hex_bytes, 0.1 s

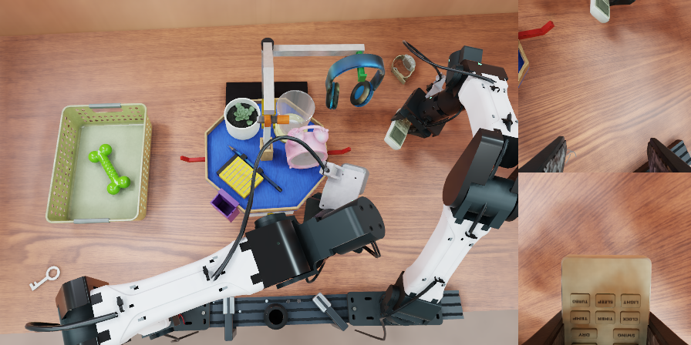R 341 835 404, -34 93 12, 74 34 -58, 43. L 155 641 146, 53 71 47, 84 -38 -39, 50. Camera 895, -1 95 32, 100 1 0

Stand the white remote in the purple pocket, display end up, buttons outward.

7A87F67CF83C7F0816FFF800800800800800800785
